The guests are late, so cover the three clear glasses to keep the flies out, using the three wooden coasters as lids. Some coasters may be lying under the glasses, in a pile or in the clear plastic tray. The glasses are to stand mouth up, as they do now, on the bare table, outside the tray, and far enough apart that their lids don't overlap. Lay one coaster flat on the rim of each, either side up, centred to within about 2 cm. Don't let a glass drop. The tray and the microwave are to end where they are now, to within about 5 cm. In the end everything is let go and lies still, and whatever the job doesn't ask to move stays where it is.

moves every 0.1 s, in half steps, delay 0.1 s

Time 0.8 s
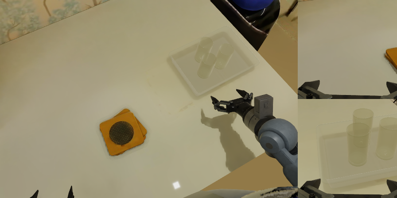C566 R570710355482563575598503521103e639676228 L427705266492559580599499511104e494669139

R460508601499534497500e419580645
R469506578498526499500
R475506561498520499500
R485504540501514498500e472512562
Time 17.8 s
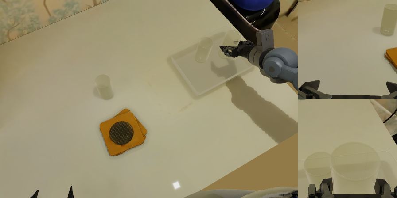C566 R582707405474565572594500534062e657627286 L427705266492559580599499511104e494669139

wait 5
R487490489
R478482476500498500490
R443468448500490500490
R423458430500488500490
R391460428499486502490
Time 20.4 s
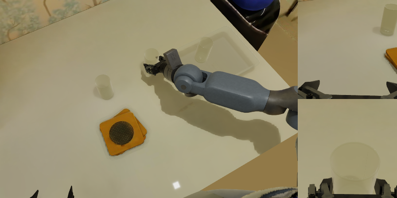C566 R502727397458564564584500555062e614662310 L427705266492559580599499511104e494669139

R496518494
R496510494
R497508492
R497508492
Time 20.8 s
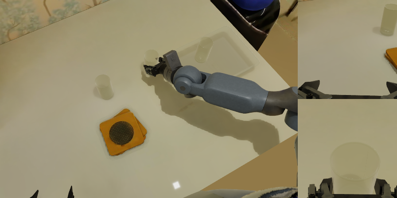C566 R502729397458564564584500555062e614663310 L427705266492559580599499511104e494669139

R497506492
R496506494e500494504
R496506494
hold
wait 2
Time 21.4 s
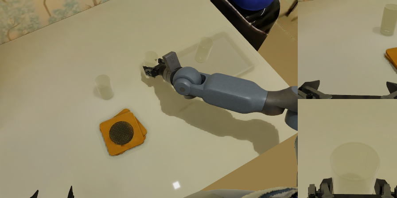C566 R501730396457564564583500555062e614662310 L427705266492559580599499511104e494669139

R502500501498500499531
R500500500498500499531
R500500500500500500527
R501504498500500500509
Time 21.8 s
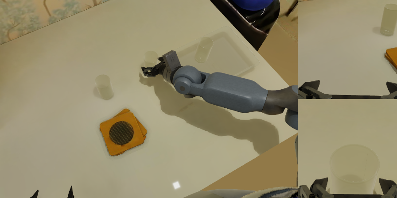C566 R501729396457564564583501555090e614662311 L427705266492559580599499511104e494669139

R502506496
R502504496
R501504498
hold
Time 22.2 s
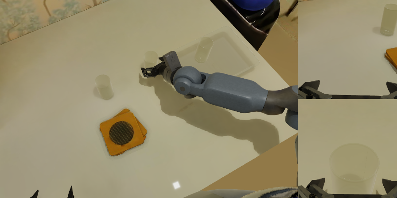C566 R501729396457564564583500555091e615662310 L427705266492559580599499511104e494669139

R518474471
R536446444
R539428432
R532426429
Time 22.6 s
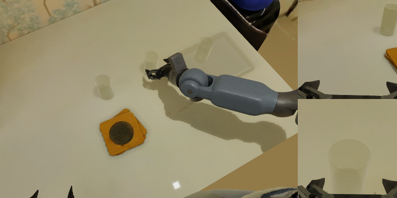C566 R508722388458565564584500555091e622659308 L427705266492559580599499511104e494669139

R516456457
R499482484
R499498497
hold
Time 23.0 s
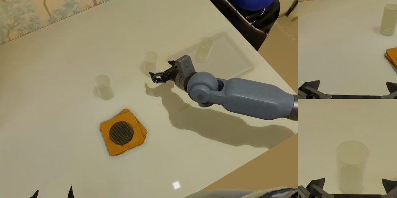C566 R510716382457564564583500556091e628656305 L427705266492559580599499511104e494669139

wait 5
R516498503500502500509
R531496508500506500509
R566494516500512500506
R590492521500518500500
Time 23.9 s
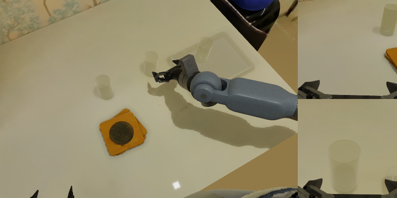C566 R517715384460564565586501552099e632654303 L427705266492559580599499511104e494669139

R610492526501522498500
R608492525500520500500
R610492524500520500500
R612492525500520500500
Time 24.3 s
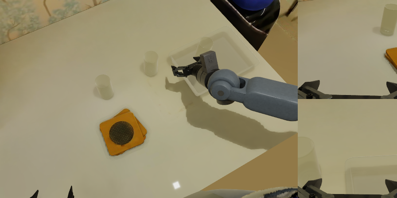C566 R541714390471564571593500537099e642648298 L427705266492559580599499511104e494669139

R602492523500520500500e538480463
R595492524500518500500e532486466
R574498516500514500500
R562496514502512501500
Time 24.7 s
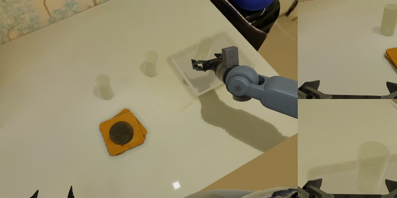C566 R561712394481564574597500525099e649643292 L427705266492559580599499511104e494669139

R539498507500508500500
R526498506
R511500505
R505500503
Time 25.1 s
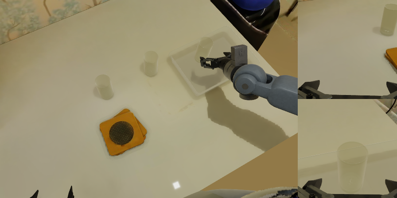C566 R567712395484564575598500521099e651641290 L427705266492559580599499511104e494669139

R498500499
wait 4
R496508509
R493518519
R489534541
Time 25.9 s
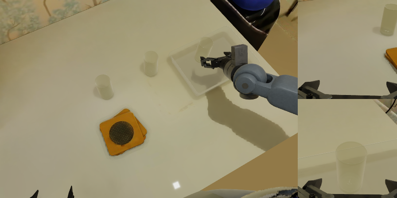C566 R566714397483564575598500522099e649643291 L427705266492559580599499511104e494669139

R488548557
R490554562
R493552561
R494542550
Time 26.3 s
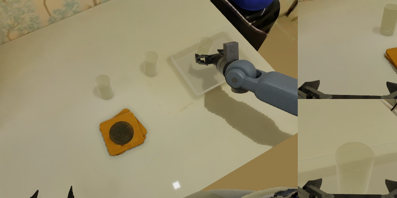C566 R562724408483564575598500522099e643650295 L427705266492559580599499511104e494669139

R498534541e467534513
R500522529e477526507
R500514518
R501508507
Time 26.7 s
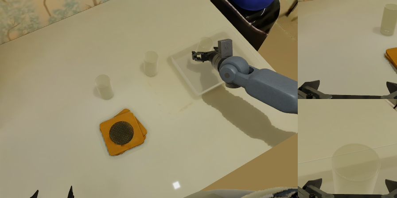C566 R562729414483564575598500522099e638655297 L427705266492559580599499511104e494669139

hold
hold
hold
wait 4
R500500500500502500460
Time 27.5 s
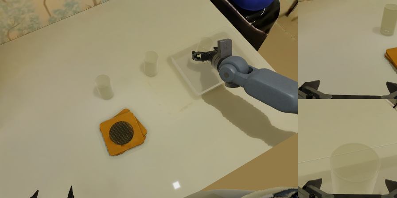C566 R562729414484564575598500521094e637656298 L427705266492559580599499511104e494669139

R500500500500502500460
R500500500500500500460
R500498500500500500460
R500500500500500500460
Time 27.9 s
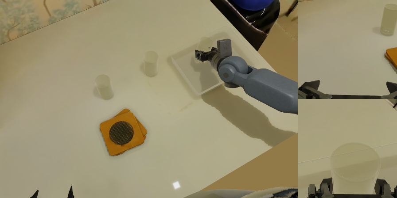C566 R562729414484564575598500521062e637656298 L427705266492559580599499511104e494669139

R502500501500500500460
R502500501500500500460
R502478501
R502456501
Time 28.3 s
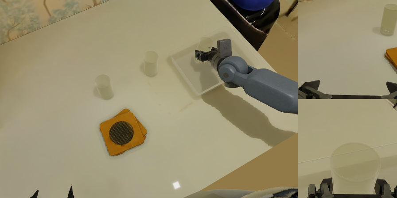C566 R562729414484565574598500521062e637655298 L427705266492559580599499511104e494669139

R497436505
R496434505
R496438503
R498438504
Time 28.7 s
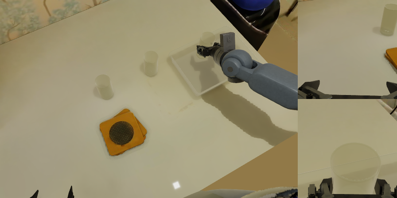C566 R562718414484565574598500521062e640651298 L427705266492559580599499511104e494669139

R497436505
R498436504
R498460504
R498482504
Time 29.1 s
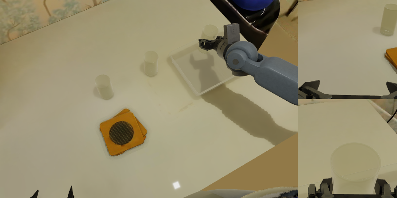C566 R562707414484565575598500521062e641649298 L427705266492559580599499511104e494669139

hold
hold
R491498487500496500490
R483498472500494500490
R462500435500484500490
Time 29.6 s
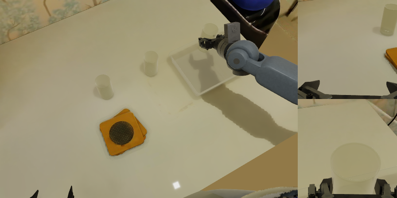C566 R560707412482565574597500523062e643647297 L427705266492559580599499511104e494669139

R447502408500476500490
R436504389500472500490
R431502385499472502490
R430500382499472502490
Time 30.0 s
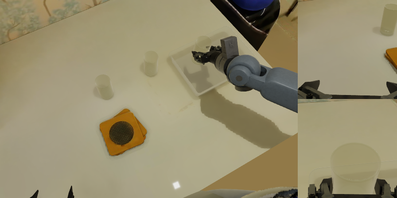C566 R549707392470564570592500540062e648644293 L427705266492559580599499511104e494669139

R431500385500472500490
R431508385500468500490
R433514386499468502490
R441536392497470501490
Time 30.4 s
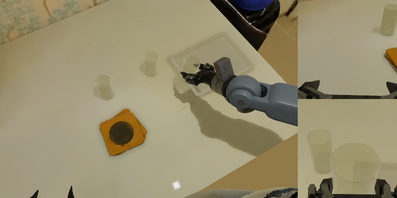C566 R536708369456564563581499558062e651642290 L427705266492559580599499511104e494669139

R442554394497470501490
R455574414497472501490
R462582431497474501490
R484568464498488499490e493536488
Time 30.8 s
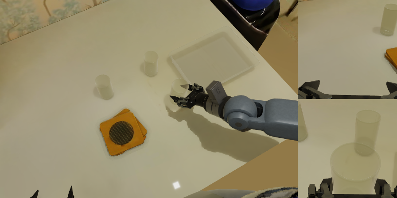C566 R526720352443564552567500574062e651644288 L427705266492559580599499511104e494669139

R494550484e493534488
R497532496
R498524499
R499518497
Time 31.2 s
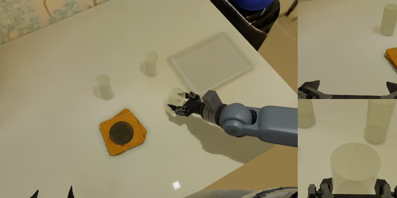C566 R525728351443564551567500575062e650649287 L427705266492559580599499511104e494669139

R498514495
R499508497
R497504496
R497502496
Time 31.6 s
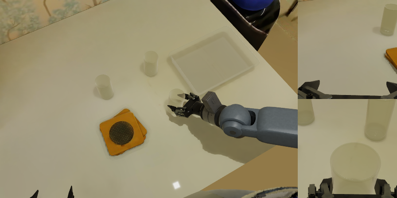C566 R525729350443565551567500575062e649649287 L427705266492559580599499511104e494669139

R497502496
R497502496
R497502496
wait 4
R500500500500500500531
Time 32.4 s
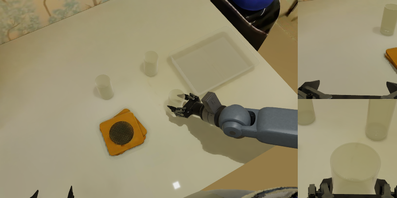C566 R525730350443564551567500575062e649650286 L427705266492559580599499511104e494669139

R500500500500500500531
R500500500500500500527
R500500500500500500510
hold
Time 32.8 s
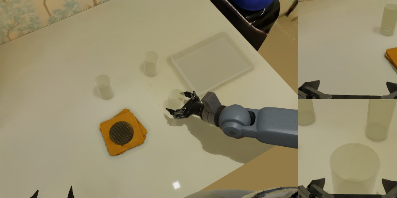C566 R525730350443564551567500575091e650649286 L427705266492559580599499511104e494669139

hold
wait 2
R526474479
R549446457
R561432447
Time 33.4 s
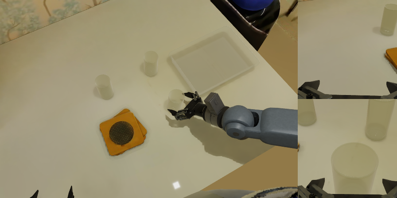C566 R530725346443564551567500574091e653643284 L427705266492559580599499511104e494669139

R555430442
R531460464
R507488486
hold
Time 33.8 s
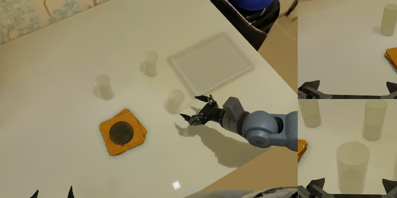C566 R537716339442564550566501575091e659629281 L427705266492559580599499511104e494669139

hold
hold
R494504490497502501460 L507508512497498496460
R484508479492506503460 L517514524497496492460
R458518449483512507460 L537524553494494484460e426490487
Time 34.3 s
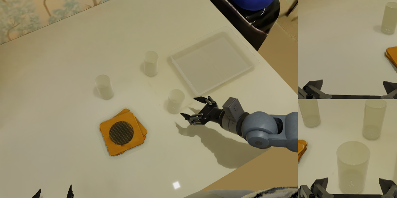C566 R536717338443565551568503573062e658633281 L428707268492560579599497512077e487668138

R440526427478516509468 L549538573491490478460e331446463
R423530421472518511480 L566552580488494474466
R417528433472520513490 L571562583485492471478e297472535
R403528458473520514500 L568564584485490471491e338514578
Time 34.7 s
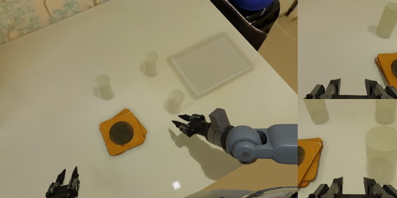C566 R522722324445569547577521560031e650651282 L439716285498566575595479522033e461666140

R399532476472520513500e411638486 L561556585486490473500
R402528502477520511500e405622485 L554548581490492475500
R412526518478520509500 L549540579491492478500e460560598
R428520521483514507500 L539536563491492482500e472544582
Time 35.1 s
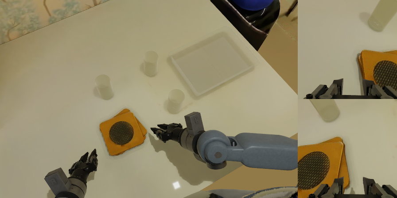C566 R501728321445573540582537543030e634673281 L451726301506573569588463531031e444675157

R441514525488510506500 L529528551495494487500
R464512516492508503500 L519520534496496489500
R476506513496506503500e471522495 L512514521496496494500e471498528
R489502508 L502506510e466486515
